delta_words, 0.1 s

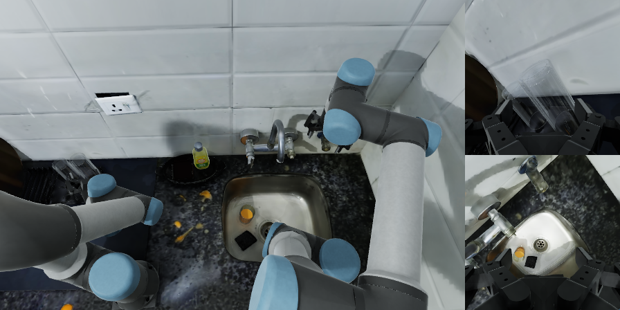R 284 731 488, 2 100 1, 79 -1 -61, 85. L -548 931 483, -60 24 76, 76 47 45, 80. Camera 1042, 0 86 52, 100 0 0

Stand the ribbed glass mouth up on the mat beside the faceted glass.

L right 18 down 10 away 3 tipaway 18 ccw 6 tipright 6 open 1
